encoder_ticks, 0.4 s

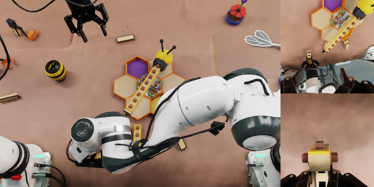R joints 67 49 24 -82 -24 127 -78, 44 194 53, -1 2 -100, 5 100 2, 32. L joints -14 8 -13 -99 -29 84 -25, 385 186 360, -56 -31 -77, 12 -95 30, 76. Camera -89 19 1042, 36 1 -93, 0 -100 -2
2813,2606,2319,1114,1773,3495,1164,32,1893,2144,1896,921,1721,3004,1766,76

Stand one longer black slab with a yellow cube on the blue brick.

2752,2494,2321,1005,1825,3534,1255,0,1893,2144,1896,921,1721,3004,1766,76
